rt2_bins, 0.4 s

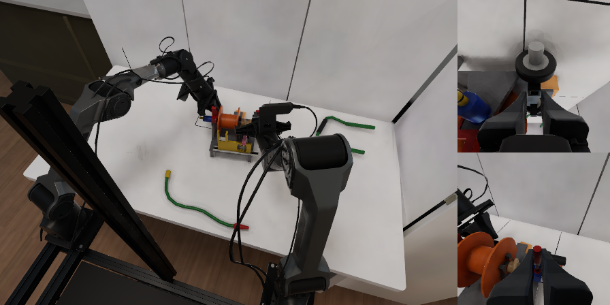R 436 -113 156, 88 38 -29, 39 -92 -2, 10. L 484 39 87, 7 -50 -86, 99 13 1, 18. Camera -159 -195 799, 55 16 -82, 29 -96 0

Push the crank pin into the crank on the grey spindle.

0 128 128 123 128 128 128 255 128 128 128 128 128 128 255
